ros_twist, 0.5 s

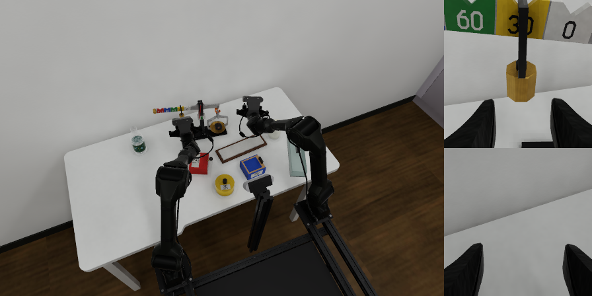R 517 -266 162, 84 -35 -42, -41 -91 -6, 50. L 555 55 160, 95 -16 -26, -17 -99 0, 35. Camera -316 243 1181, 53 -23 -81, -40 -92 0

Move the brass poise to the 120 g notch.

right_twist: {linear: {x: 0.000, y: 0.000, z: 0.000}, angular: {x: 0.00, y: 0.00, z: 0.00}}
right_gripper: {position: 0.050}
left_twist: {linear: {x: 0.059, y: -0.010, z: 0.007}, angular: {x: 0.00, y: 0.01, z: -0.01}}
left_gripper: {position: 0.036}
